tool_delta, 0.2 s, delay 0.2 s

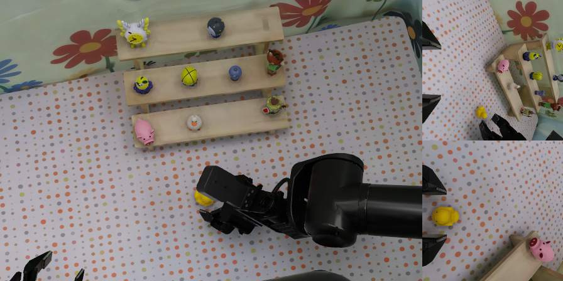R 5 1144 178, -54 81 23, 40 1 91, 49. L -243 1036 48, 39 57 72, 88 1 -48, 55. Camera 1196, 0 97 25, 100 0 0

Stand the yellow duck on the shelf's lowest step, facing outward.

R500504523500501499499 L500501500500500500501
